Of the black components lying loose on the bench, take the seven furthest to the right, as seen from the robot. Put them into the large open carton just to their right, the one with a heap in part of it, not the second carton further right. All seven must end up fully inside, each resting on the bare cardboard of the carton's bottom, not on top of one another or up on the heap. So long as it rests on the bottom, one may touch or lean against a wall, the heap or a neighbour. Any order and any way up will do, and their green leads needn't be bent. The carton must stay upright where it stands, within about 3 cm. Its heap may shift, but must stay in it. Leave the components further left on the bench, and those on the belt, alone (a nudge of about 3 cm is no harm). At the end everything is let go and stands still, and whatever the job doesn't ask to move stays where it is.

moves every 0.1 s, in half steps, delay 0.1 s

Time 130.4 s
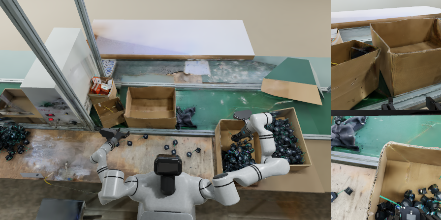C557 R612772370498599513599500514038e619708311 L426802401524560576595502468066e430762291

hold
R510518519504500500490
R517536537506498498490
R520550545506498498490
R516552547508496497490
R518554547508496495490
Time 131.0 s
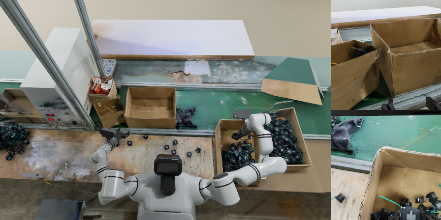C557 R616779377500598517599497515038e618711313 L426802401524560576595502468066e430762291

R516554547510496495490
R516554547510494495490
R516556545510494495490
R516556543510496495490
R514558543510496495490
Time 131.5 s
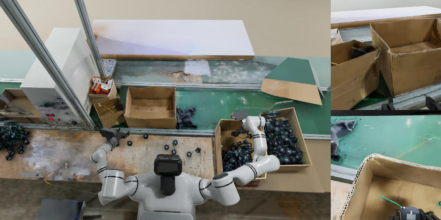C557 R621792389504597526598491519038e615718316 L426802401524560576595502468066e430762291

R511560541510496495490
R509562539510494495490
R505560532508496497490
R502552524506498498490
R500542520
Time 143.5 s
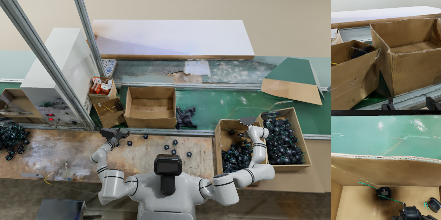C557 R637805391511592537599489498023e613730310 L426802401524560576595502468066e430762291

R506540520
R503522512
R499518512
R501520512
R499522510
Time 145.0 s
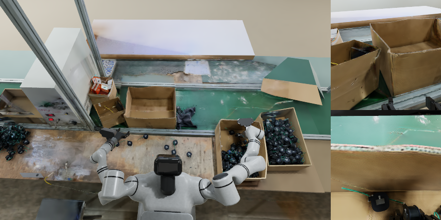C557 R639819397511592537599489497037e606732320 L426802401524560576595502468066e430762291

hold
hold
hold
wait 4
R497482492
R495464484
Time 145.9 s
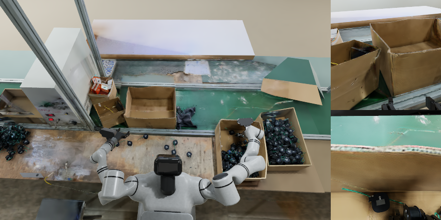C557 R639818397511592537599489497038e607731319 L426802401524560576595502468066e430762291

R492440473
R485424463
R467414461498502500500
R455412460496506500500
R441414463494504500500
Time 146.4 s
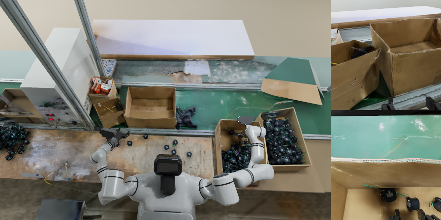C557 R631801391510592537599491495038e613730309 L426802401524560576595502468066e430762291

R435418463494504502500
R427424466494506502500
R421428466492508503500
R428442476494504502500
R440456481496502502500e490494529
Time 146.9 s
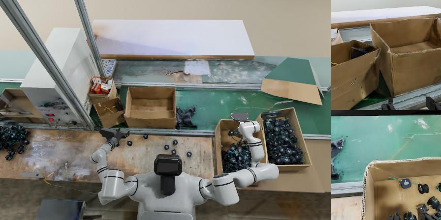C557 R612783382510595531599493489038e615725310 L426802401524560576595502468066e430762291

R442470481496504502500e488498529
R436476483496504502500
R434482481494504502500
R434486481494504502500
R432494482496502502506
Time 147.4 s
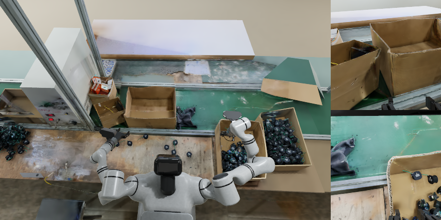C557 R597776377509596526598495483038e612723318 L426802401524560576595502468066e430762291

R430500482496502502506e492482525
R430508482494502502506e494478525
R437506485496502502500
R437514485496504502500
R436522481494502502500
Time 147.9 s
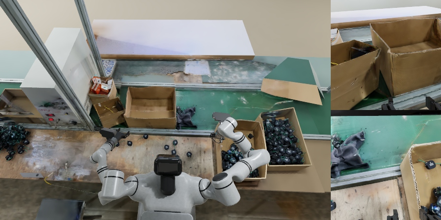C557 R580777373508597522598497479045e608721325 L426802401524560576595502468066e430762291

R438526483496502502500e484494521
R438528483496504504500e488488519
R443528485496502504505
R443532485496502502505
R440538483498504502500
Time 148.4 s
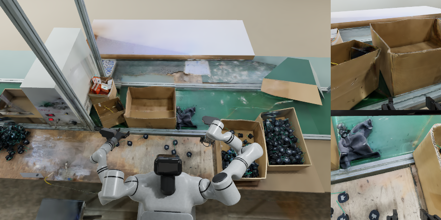C557 R565785368506598518597498475048e602723331 L426802401524560576595502468066e430762291

R442540483498504502500e473514516
R447544484496502502500e475510514
R449544488496502504500
R453548488
R455552488498502502500
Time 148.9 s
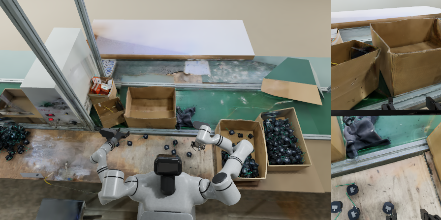C557 R552796364505599515596499472050e594728334 L426802401524560576595502468066e430762291

R461556489
R467554493
R480536496498502502500
R488530499
R496532502
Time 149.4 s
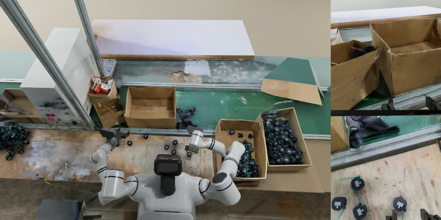C557 R544808363504599514596500471050e589735333 L426802401524560576595502468066e430762291

R496530500
R498524500
R498520500
R498516500
R498514500
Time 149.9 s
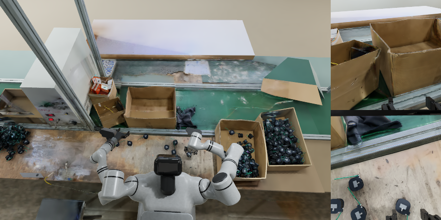C557 R543814363504599513596500470050e588738332 L426802401524560576595502468066e430762291

R498516500
R500516500
R500512500
R500504500
hold
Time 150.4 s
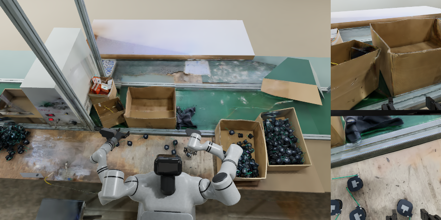C557 R543817363504599513596500470050e587739331 L426802401524560576595502468066e430762291

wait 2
R500520502
R502538504
R502546504
R500542504
R500534502
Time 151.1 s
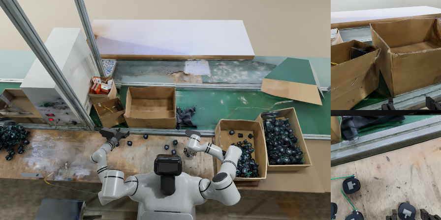C557 R543824364504599513596500470050e587741329 L426802401524560576595502468066e430762291

R500526502
R500514502500500500460
R500504500500500500460
R500500500500500500462
R502500500500500500464
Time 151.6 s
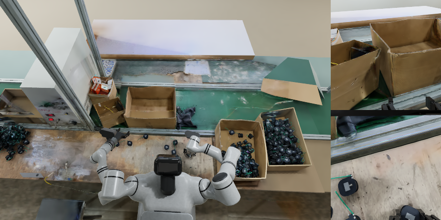C557 R543828364504599513596500470036e586743328 L426802401524560576595502468066e430762291

R502500500500500500464
R502500500500500500464
R500488498
R500476496
R500464496
R502458498
